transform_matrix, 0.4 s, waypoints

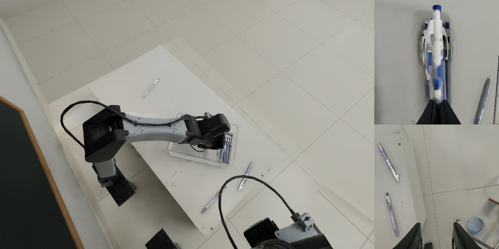R 259 -286 277, 45 -11 -89, -20 -98 2, 28. L 411 -4 77, 46 -24 -85, 49 -73 48, 7. Camera 134 -118 809, 29 33 -90, 75 -67 0
right matrix: 0.872 -0.203 0.446 0.259 -0.174 -0.979 -0.107 -0.286 0.458 0.015 -0.889 0.277; gripper: 0.028
left matrix: 0.738 0.490 0.463 0.411 0.638 -0.730 -0.244 -0.004 0.219 0.476 -0.852 0.077; gripper: 0.007

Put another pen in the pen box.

right matrix: 0.872 -0.203 0.445 0.259 -0.174 -0.979 -0.106 -0.285 0.458 0.015 -0.889 0.277
left matrix: 0.734 0.491 0.469 0.412 0.642 -0.727 -0.243 -0.005 0.222 0.480 -0.849 0.020; gripper: 0.001
